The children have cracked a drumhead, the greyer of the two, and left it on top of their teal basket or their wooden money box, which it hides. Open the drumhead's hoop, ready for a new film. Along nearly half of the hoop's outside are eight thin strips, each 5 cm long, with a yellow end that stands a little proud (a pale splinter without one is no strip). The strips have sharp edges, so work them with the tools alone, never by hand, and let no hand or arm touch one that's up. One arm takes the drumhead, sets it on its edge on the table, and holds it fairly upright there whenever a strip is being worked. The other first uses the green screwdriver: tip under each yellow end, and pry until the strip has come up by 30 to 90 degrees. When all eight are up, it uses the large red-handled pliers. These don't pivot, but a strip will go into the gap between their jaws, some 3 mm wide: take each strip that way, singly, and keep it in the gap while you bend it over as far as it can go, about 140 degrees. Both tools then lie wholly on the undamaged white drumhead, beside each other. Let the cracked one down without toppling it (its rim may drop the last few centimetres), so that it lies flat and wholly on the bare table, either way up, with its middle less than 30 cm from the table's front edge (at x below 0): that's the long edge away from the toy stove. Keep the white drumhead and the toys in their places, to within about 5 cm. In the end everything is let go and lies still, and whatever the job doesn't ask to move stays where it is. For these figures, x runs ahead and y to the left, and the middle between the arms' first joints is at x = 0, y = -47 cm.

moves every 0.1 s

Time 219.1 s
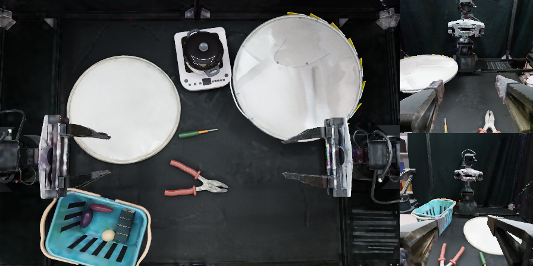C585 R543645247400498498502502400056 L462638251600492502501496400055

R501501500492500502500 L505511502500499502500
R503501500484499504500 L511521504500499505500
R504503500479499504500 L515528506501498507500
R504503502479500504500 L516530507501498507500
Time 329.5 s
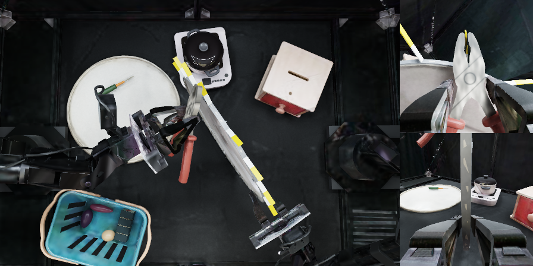C585 R535683230447513584415502447010 L501636271586496552533428440034

L504498505
L502498503
L501498502
L500498501
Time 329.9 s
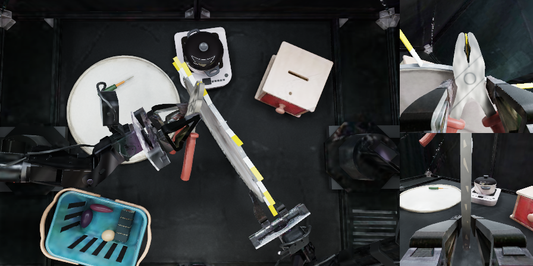C585 R535683230447513584415502447010 L502635272586496552533428440034

hold
L500499500507500504490
L501499499513500508490
L501499499518500510490
L501498498518500511490
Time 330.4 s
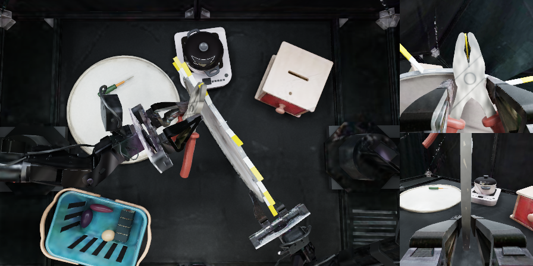C585 R535683230447513584415502447010 L502635272586497551540442429034

L501498498519500511490
L501497498519500511490
L501497498518500510490
L501497497518500510490
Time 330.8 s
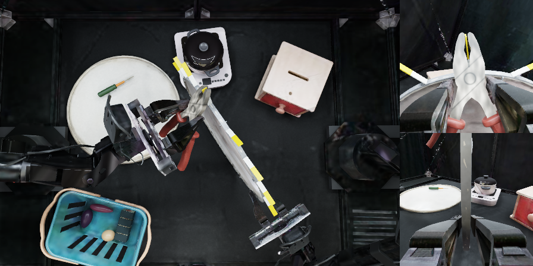C585 R535683230447513584415502447010 L502635272586498551547464419034

L502497497518500510490
L501499496518500511490
L501499495519500511490
L502499495518500511490
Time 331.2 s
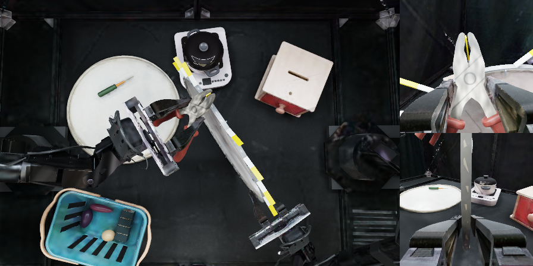C585 R535683230447513584415502447010 L503634272586498551551495414034

L502500495518500511490
L502501495518501511490
L501501494518501510490
L502502493518501511490
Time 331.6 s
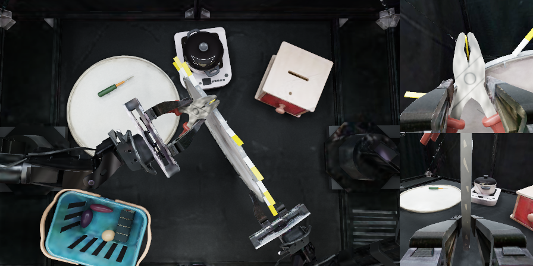C585 R535683230447513584415502447010 L503634272586499551550522416034

L502501493519501511490
L502502493518501511490
L501502493517501510490
L501502493516501510490
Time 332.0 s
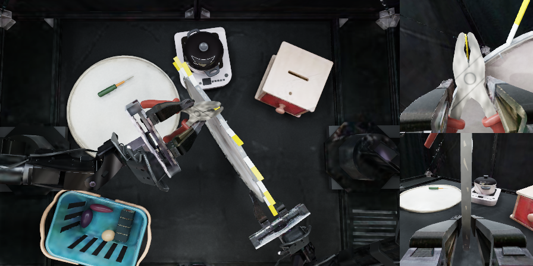C585 R535683230447513584415502447010 L503635271586500551544548424034

L501501494510501506490
L501501494504501502490
L499501494500501500490
L497500495
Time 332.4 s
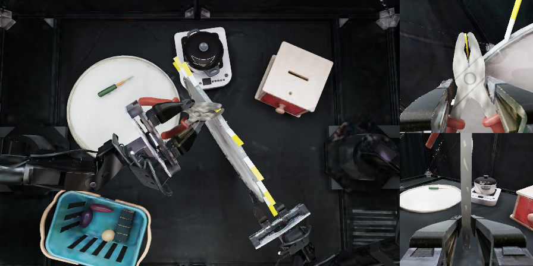C585 R535683230447513584415502447010 L503635271586500551543553427034

L494503494
L490503494
L486504491
L484506491
L482506489
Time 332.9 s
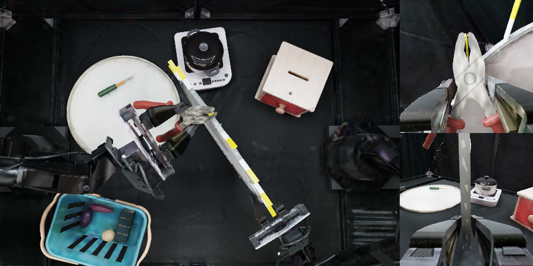C585 R535683230447513584416503446010 L500635269586499551544552427034

L480506488
L485505492483501492490
R501501501 L491504496467501483490
L495503498457501477490
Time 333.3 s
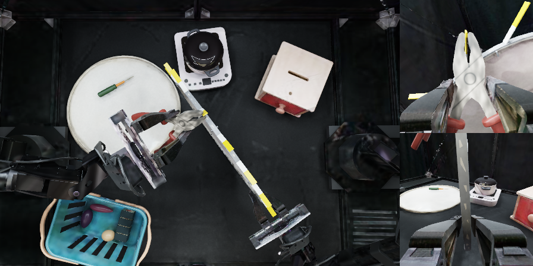C585 R535683230447513584416502447011 L497636267587500550549524416033

L496503499455500476490
L496503500456500476490
L496503499456500476490
L496503499456500476490
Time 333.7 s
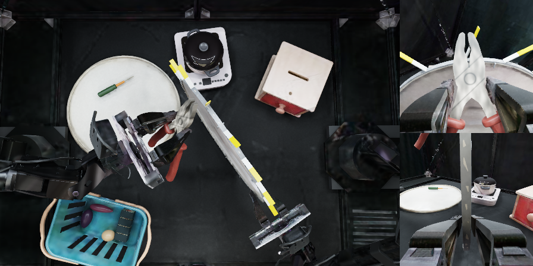C585 R535683230448513584415502447010 L497636267586500551548466419033

L496503499456500476490
L492509510466501481490
L490514518478501486490
L490513519489499493490
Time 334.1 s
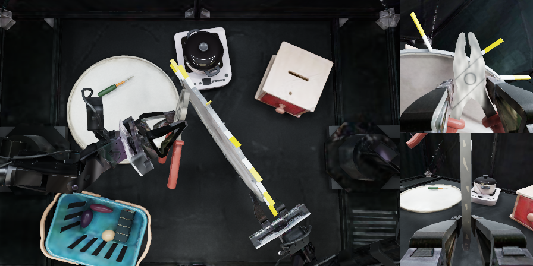C585 R535683230447513584415502447010 L495638270586499551531421447033

L490512517493499495490
L491511513493500495490
L491511513493501495490
L492510513494500496490
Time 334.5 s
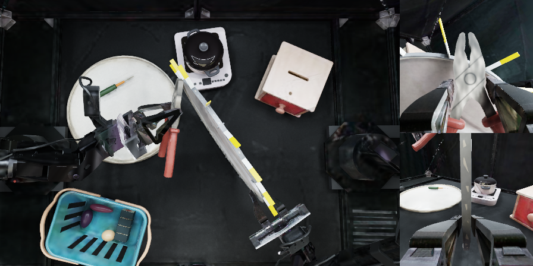C585 R535683230447513584415502447010 L493641275585497552524414455033

L493509509496500497490
L494508507496500498490
L494508506497500499490
L494508507496500498490
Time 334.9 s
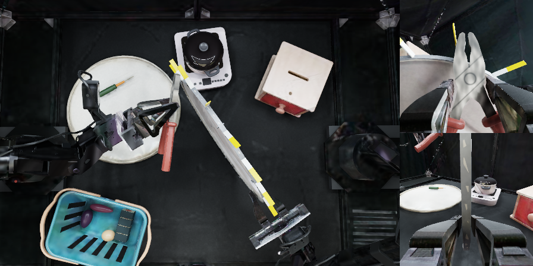C585 R535683230447513584416502447010 L492642277585496552521411460033

L494508508496500498490
L494508506
L495506504
L496505501
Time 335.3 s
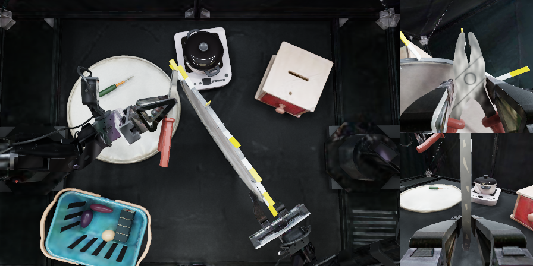C585 R535683230447513584416502447010 L491643279585496552519409462033

L497505500
L497504500
L496504500
L497503500
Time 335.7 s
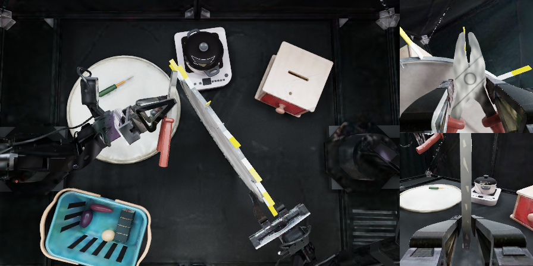C585 R535683230447513584416502447010 L491644279585496552519409462033

L498502500
hold
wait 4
L500500500515499508490
L500500500529499517490
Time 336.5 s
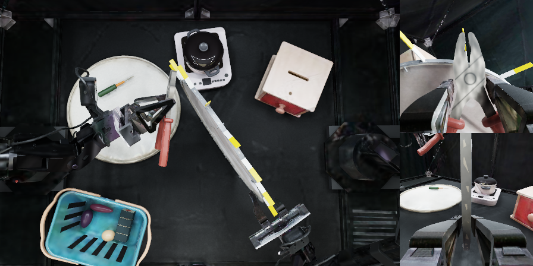C585 R535683230447513584416502446010 L490644279585496552525416453033

L501501499537498522490
L501501499539498522490
L501499499539499522490
L501500498539499523490
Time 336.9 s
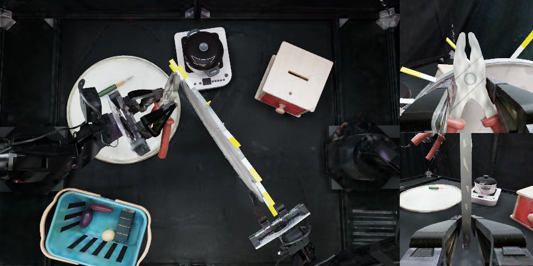C585 R535683230447513584416502446010 L490644280585496553547459422033

L506493488531500519490
L510486477522501514490
L515478468518502512490
L515475466516502511490
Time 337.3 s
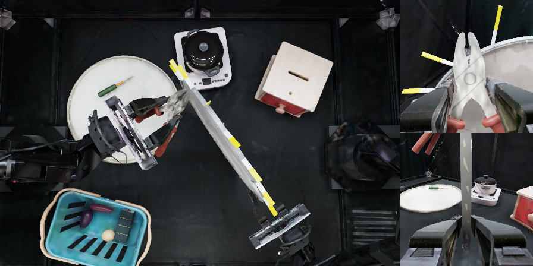C585 R535683230447513584416502446010 L492641273586499551551497414033

L513478474512501508490
L511483479509500506490
L508489488505500503490
L506493494
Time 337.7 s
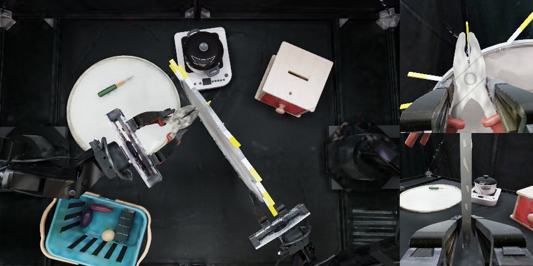C585 R535683230447513584416502446010 L495636267586500551551511414033

L505496496
L504497497
L504496497
L504497497
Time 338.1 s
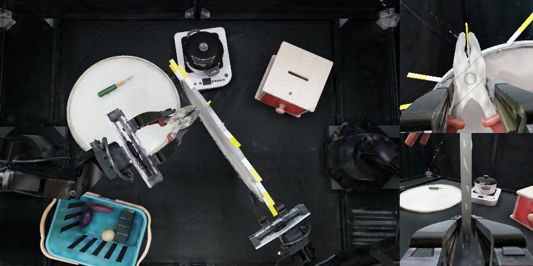C585 R535683230447513584416502447010 L495636267586500551551510415033

L503497497
L502498497
L502499498
hold
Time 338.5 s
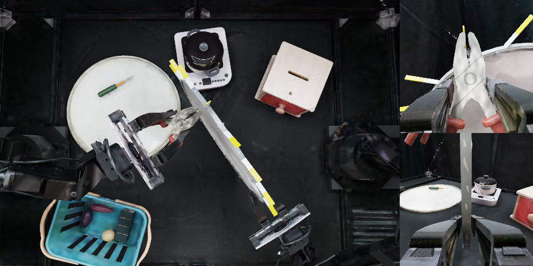C585 R535683230447513584416502447010 L496635267586500551550510414033

hold
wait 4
L502500502499500499490
L504500504
L504501505
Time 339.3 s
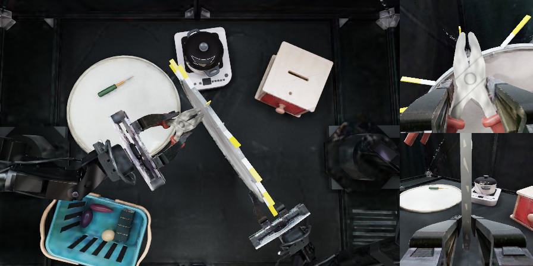C585 R535683230447513584416502447010 L497635266587500550549510414033

L504500507499498498490
L505500508498498498490
L504500506
L501500506
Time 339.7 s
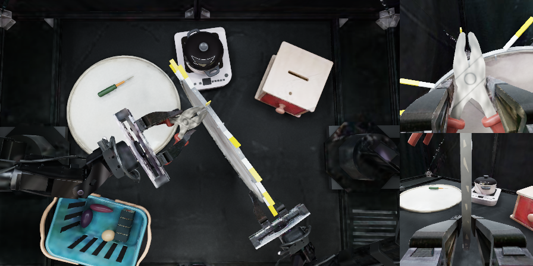C585 R535683230447513584416502447010 L499636267586499550550509414033

L500500505
L499500504
L499500504
L499500504
L499500503
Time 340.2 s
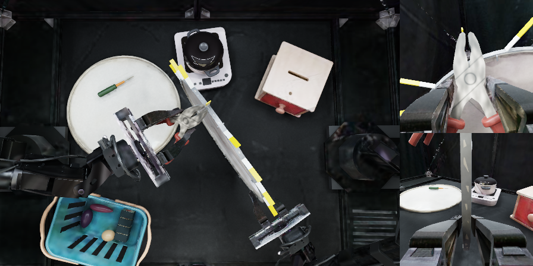C585 R535683230447513584416502447010 L499636268586499551550508414033

L499500502
hold
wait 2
L501500501
L502500502
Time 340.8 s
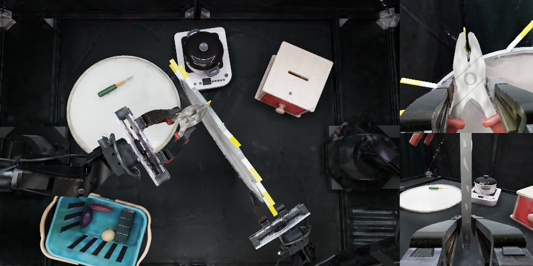C585 R535683230447513584416502447010 L499636268586499551551508414033

L504500504501499499490
L505500504
L506499503
L506498504
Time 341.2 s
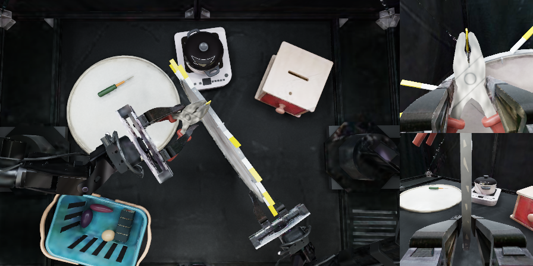C585 R535683230447513584416502447010 L500635269586498552552508415033

L507496504
L507497503
L505498503
L503499501
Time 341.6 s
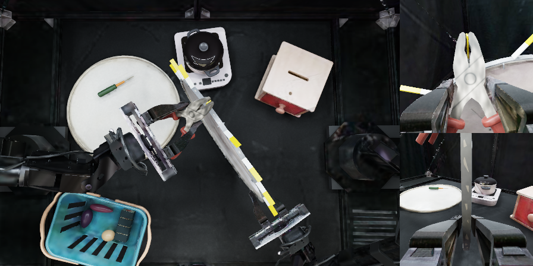C585 R535683230447513584416502447010 L501635270586498552552507415033

hold
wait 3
L501499500506500504490
L501500499512500508490
L501500499515500510490
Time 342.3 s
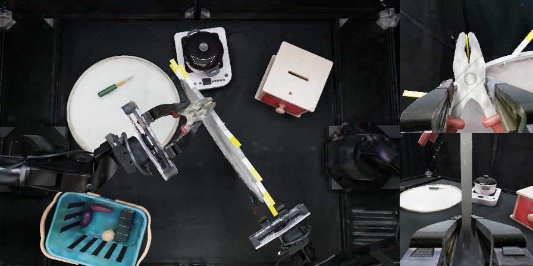C585 R535683230447513584416502447010 L502634271585498552551519416033

L502500498516500510490
L502501497516500510490
L502502496516500510490
L502502496515500510490
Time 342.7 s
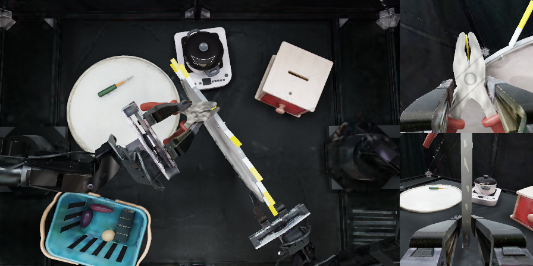C585 R535683230447513584416502447010 L502634271585499552547542423033

L502502495515500509490
L501502495509500506490
L501502495503501503490
L498501496
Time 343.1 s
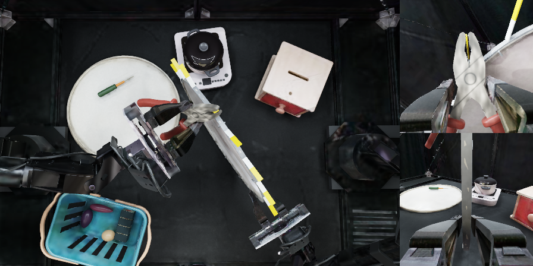C585 R535683230447513584416502447010 L503635271585500552545553428033

L496501497498501499490
L492502496
L489504495
L486504493
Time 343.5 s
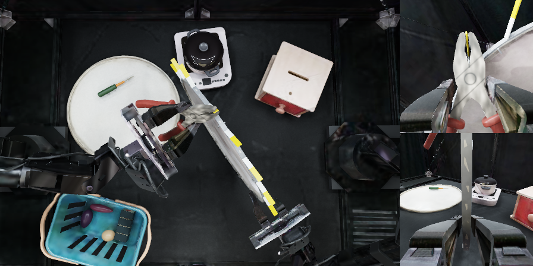C585 R535683230447513584416502447010 L501635270585500552545552427033

L484504491
L481505490
L479504488
L485503491483501491490
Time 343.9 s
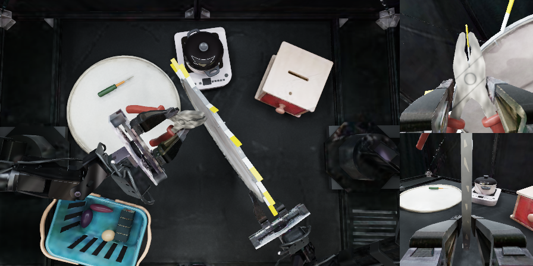C585 R535683230447513584416502446010 L496635267585499552546548425033

L492504494467501482490
L496505497458501476490
L496504498457501475490
L497505497457501476490
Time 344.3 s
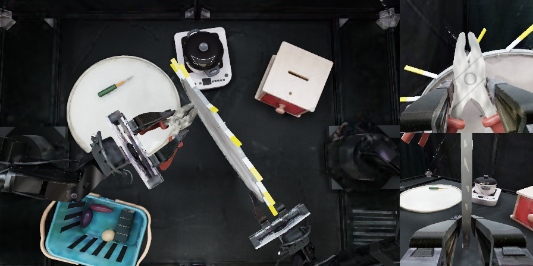C585 R535683230447513584416502446010 L495635267585499553552489416033

L497504498457501476490
L497504498457501476490
L497504498457501476490
L493510508467501481490
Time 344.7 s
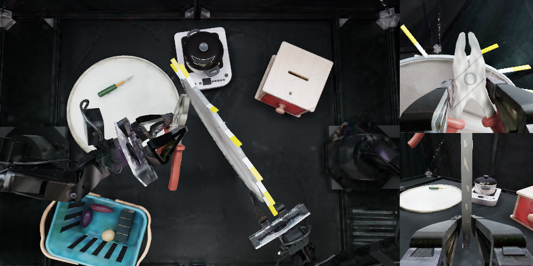C585 R535683230447513584416502446010 L495636267585499553538431438033

L490516516478501487490
L490515517489500493490
L491514516492500495490
L492513512493501495490
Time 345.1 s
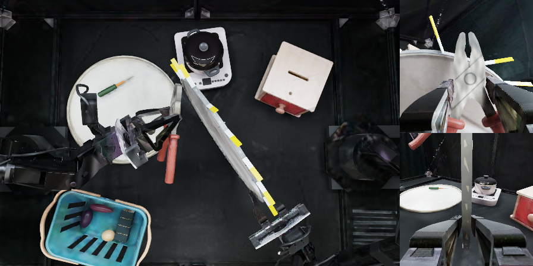C585 R535683230447513584416502446010 L493639272585498553528416453033

L492512512493501496490
L492511511495500497490
L493511509496500498490
L494510508497500499490
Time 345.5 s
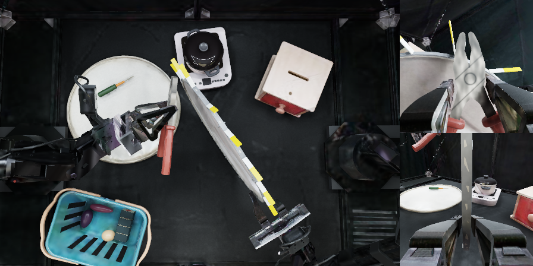C585 R535683230447513584416502446010 L491641276584497554522411459033

L494509507497500499490
L494510507496500499490
L494510506496500499490
L495508505
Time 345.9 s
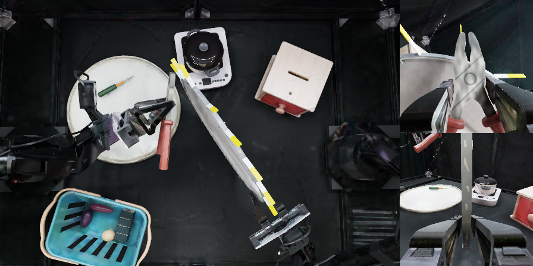C585 R535683230447513584416502446010 L490643278584497554520409464033

L496507503
L496505501
L496505500
L496505500
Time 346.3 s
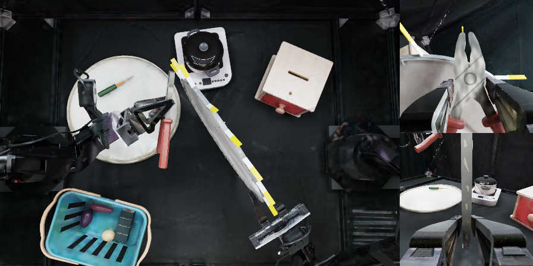C585 R535683230447513584416502446010 L490643279584497554519409464033

L497505500
L498504500
L499502500
L499502500
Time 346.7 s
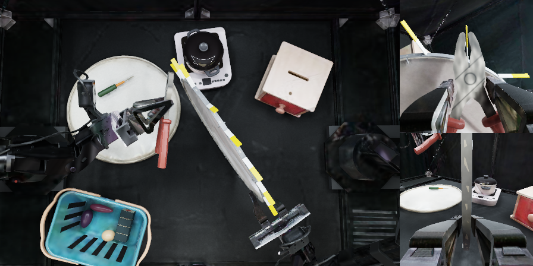C585 R535683230447513584416502446010 L489644279584498554520409464033

hold
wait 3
L502499501
L505499502
L506500503
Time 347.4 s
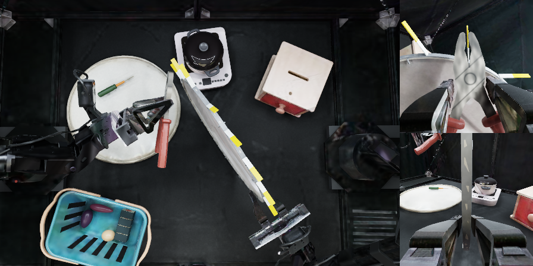C585 R535683230447513584416502446010 L489645279584498554521409464033

L508499503
L510498503
L508497502
L506497501
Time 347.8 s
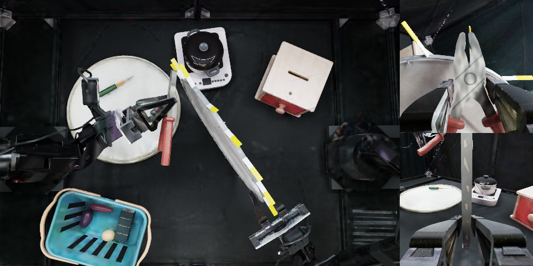C585 R535683230447513584416502446010 L491645280584498554521409464033

L504497501
L504496500
L504496501
L504497501
L503498500
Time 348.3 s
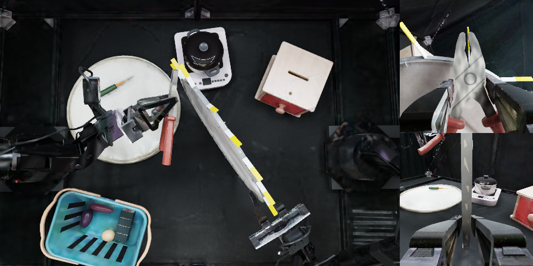C585 R535683230447513584416502446010 L491645280584498554521409464033

L502499500
hold
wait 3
L501499500
L503500501
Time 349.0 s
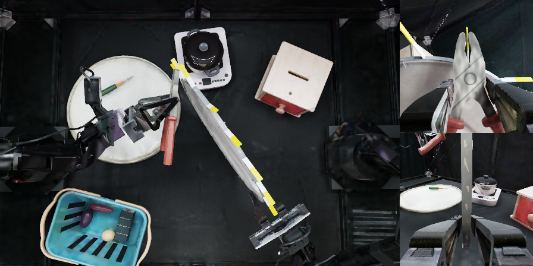C585 R535683230447513584416502446010 L492644280584498554520409464033

L504499503
L504499503
L503499504
L503499505
